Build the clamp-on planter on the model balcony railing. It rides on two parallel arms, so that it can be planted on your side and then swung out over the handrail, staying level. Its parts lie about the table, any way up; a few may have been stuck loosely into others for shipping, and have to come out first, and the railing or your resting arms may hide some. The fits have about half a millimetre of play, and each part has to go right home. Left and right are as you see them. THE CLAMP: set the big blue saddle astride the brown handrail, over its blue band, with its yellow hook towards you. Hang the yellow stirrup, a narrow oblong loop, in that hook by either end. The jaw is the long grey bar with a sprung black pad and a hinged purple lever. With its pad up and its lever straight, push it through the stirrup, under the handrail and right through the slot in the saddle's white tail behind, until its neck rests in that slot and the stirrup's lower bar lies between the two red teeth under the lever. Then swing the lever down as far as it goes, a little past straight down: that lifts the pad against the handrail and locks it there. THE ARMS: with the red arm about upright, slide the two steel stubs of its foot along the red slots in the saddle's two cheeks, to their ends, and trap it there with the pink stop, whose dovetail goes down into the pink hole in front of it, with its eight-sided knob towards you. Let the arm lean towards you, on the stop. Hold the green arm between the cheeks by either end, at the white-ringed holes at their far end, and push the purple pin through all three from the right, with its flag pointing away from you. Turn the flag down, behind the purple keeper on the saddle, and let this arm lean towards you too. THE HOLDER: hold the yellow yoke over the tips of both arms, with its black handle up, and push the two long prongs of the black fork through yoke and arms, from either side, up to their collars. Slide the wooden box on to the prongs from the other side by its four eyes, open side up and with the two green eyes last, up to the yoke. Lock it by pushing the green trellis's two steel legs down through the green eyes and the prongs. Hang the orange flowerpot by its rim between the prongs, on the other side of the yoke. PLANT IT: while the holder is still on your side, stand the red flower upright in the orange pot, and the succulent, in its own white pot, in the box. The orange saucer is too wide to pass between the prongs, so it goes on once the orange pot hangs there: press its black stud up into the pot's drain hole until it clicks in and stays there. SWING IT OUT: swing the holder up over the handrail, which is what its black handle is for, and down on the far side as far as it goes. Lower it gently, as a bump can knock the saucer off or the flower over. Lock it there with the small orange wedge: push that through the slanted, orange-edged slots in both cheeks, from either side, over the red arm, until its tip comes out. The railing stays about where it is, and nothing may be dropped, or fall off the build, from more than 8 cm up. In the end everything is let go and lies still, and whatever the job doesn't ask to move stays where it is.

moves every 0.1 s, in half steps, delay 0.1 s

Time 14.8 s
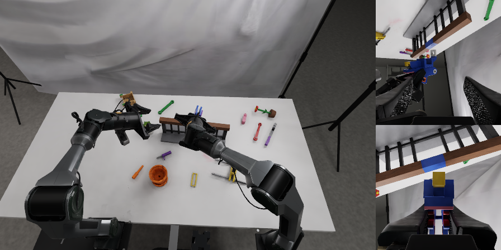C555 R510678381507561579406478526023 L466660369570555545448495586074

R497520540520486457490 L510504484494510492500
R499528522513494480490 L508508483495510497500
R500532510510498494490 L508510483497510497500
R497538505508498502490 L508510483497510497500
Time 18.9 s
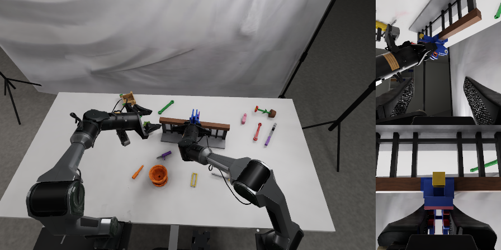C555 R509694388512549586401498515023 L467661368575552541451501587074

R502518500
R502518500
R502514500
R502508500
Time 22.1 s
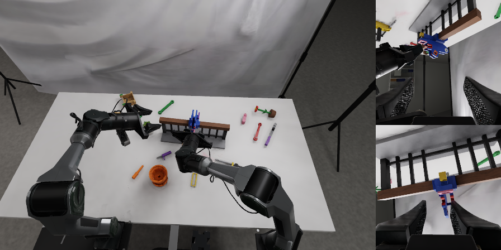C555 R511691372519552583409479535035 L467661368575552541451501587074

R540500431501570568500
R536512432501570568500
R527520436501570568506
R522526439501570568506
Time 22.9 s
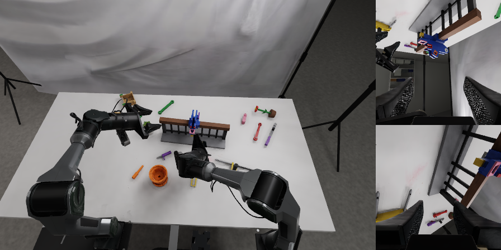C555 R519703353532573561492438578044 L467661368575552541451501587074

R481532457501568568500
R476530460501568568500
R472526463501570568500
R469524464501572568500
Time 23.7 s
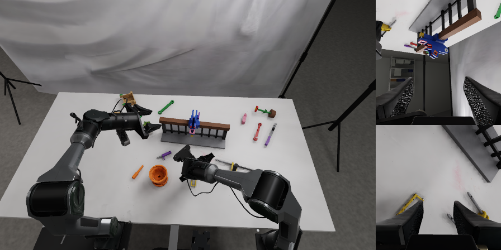C555 R509716340516591539584467544044 L467661368575552541451501587074

R472512451490580551500
R473514447487580546500
R479510448488570536500
R484508451488560528500
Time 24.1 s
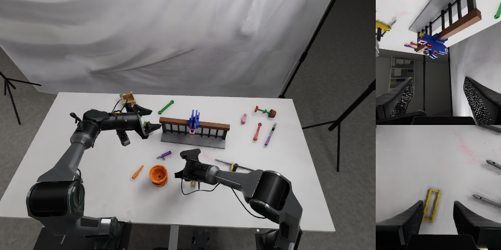C555 R506720335508595530600492500044 L467661368575552541451501587074

R489500467492536517500
R490494479498516510500
R490490490
R492488492
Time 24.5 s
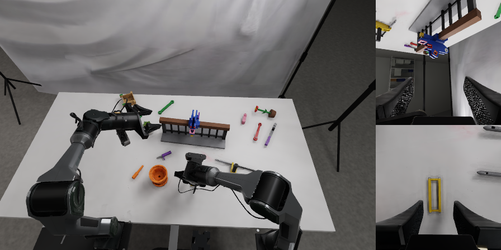C555 R505722331506597525598500478044 L467661368575552541451501587074

R492486492
R494486492
R495488495
R498492498
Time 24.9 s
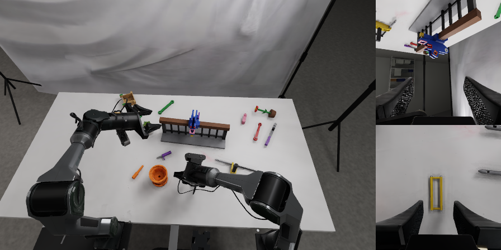C555 R504721330505597525598501479044 L467661368575552541451501587074

hold
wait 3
R499518504
R499530506
R496538507498498502500
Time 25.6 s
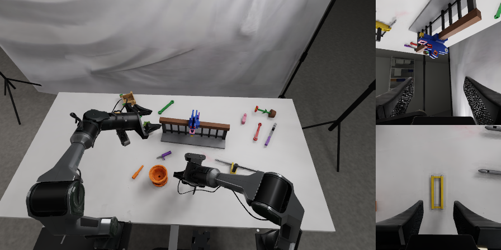C555 R504721330504597525598502480044 L467661368575552541451501587074

R498540508
R500536510
R502530511
R504528511
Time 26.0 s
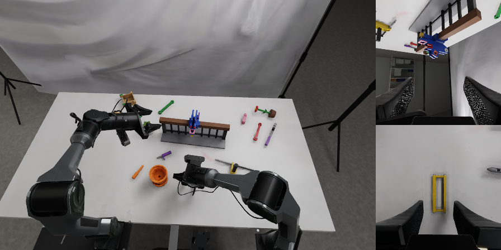C555 R503725330502597525598503480044 L467661368575552541451501587074

R506528512
R506528512
R506526512
R506520510500500498465
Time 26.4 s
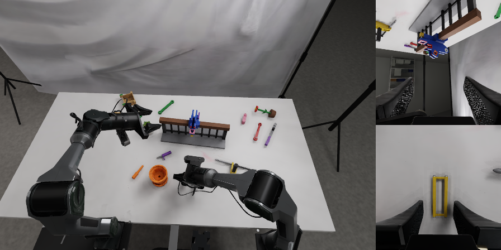C555 R503728331502597524598503481044 L467661368575552541451501587074

R504514509500502498465
R505510507500502498480
R505510507500502498489
R505510507500500498489
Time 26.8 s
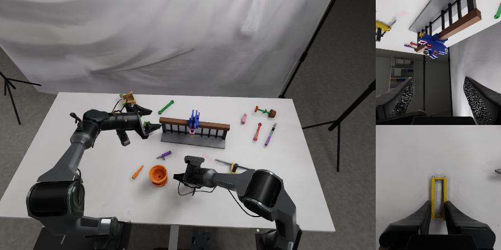C555 R503729331502597524598503480021 L467661368575552541451501587074

R505510507500500498489
R505510507
R505510505
R503508503
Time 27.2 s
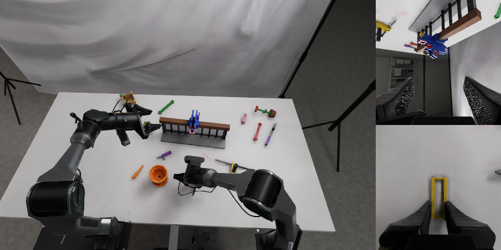C555 R503729332502597525598503480021 L467661368575552541451501587074

R503508503
R503508503
R503508503
R504508501
R504508501
R504484501498498498490
R506458501499496496490
R509460512504470484490
R510464519510446476490
R509470525511428470490
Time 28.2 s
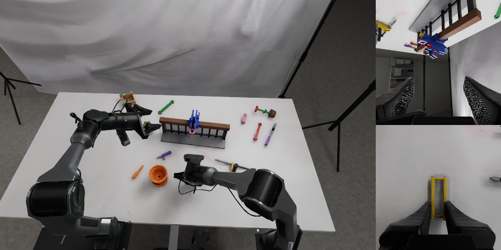C555 R504727333505597526599498488021 L467661368575552541451501587074

R510472529514422464490
R507472530513420462490
R505474532513420460490
R503474531512420458490
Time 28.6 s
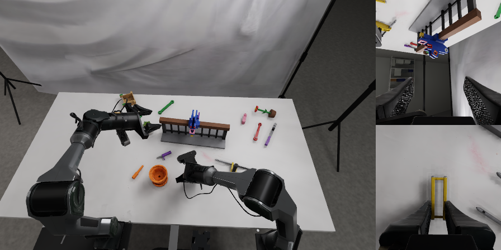C555 R507725337510593534593479529021 L467661368575552541451501587074

R504476530511422453490
R502476529511422451490
R500474529509424451490
R497472530510424449490
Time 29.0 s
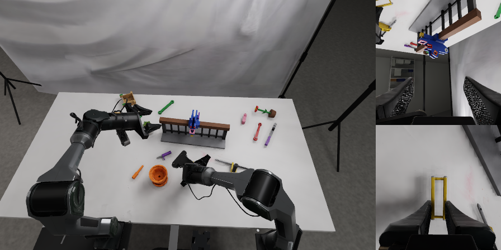C555 R509724342515588544565457563021 L467661368575552541451501587074

R497470532510426449490
R495468530510428447490
R495466530510428445490
R493466529509430443490
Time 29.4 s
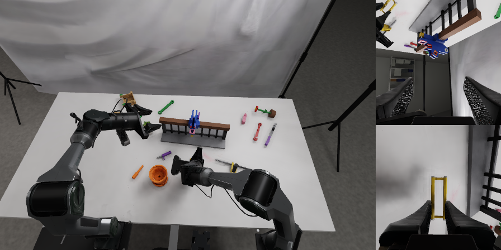C555 R510722347518582554520443580021 L467661368575552541451501587074

R491464531509432441490
R489462530509432441490
R487460530510434439490
R485458529512436437490
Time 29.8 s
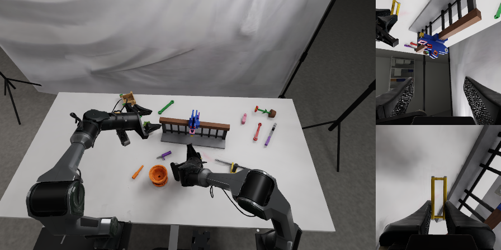C555 R511718353519574564469442576021 L467661368575552541451501587074

R483458529512438437490
R482456527513440435490
R482456527513440433490
R480454524514442431490
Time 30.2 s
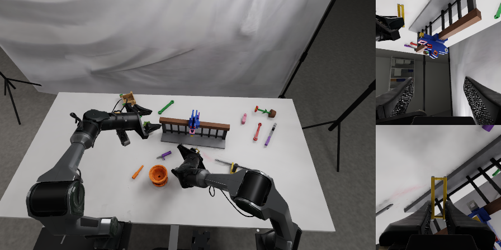C555 R510713359518565574428457554021 L467661368575552541451501587074

R478452524514444431490
R477452521515450434490
R477454519514454438490
R485462529512472458490
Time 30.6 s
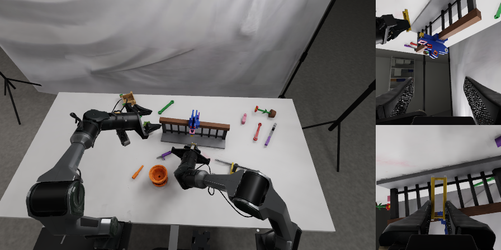C555 R508708364514555583404487525021 L467661368575552541451501587074

R495470542509486477490
R499476533506496491490
R504482519
R501484506
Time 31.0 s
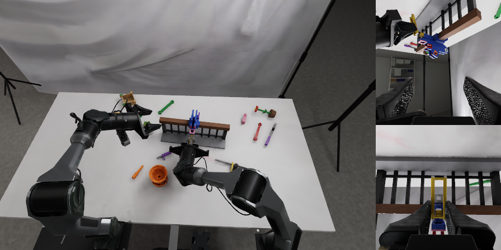C555 R507705369513550586401500515021 L467661368575552541451501587074

R496486501
R496486501
R496486501
R496486499
R498488500
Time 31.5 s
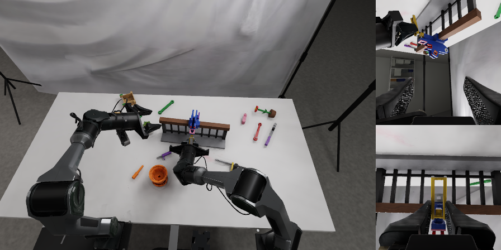C555 R507705370513550586401501515021 L467661368575552541451501587074

R498490500
R500492500
R500492498
R500494498
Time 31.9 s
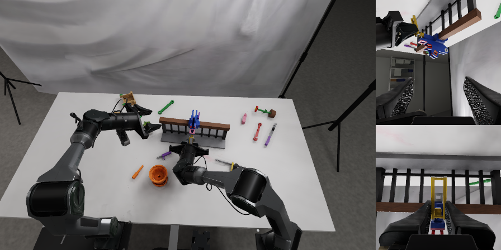C555 R506705370513550586401501515021 L467661368575552541451501587074

R500496498
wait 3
R503500505502502500490
R504498509504504501490
R504500511
